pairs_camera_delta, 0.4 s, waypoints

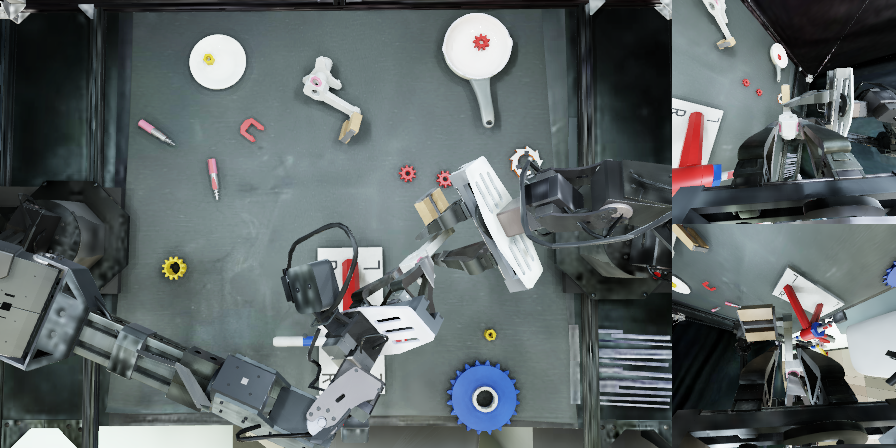R 119 28 589, -60 26 75, 48 87 9, 25. L 93 54 564, 48 -64 60, 59 -27 -76, 29. Camera 832, -1 -6 -100

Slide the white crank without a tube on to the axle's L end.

R: position x=+2 y=+0 z=+0 rotation rx=+0.1 ry=+0.5 rz=+0.0 grip=+2 | L: position x=+0 y=-1 z=-2 rotation rx=-0.1 ry=+0.2 rz=-0.9 grip=-29
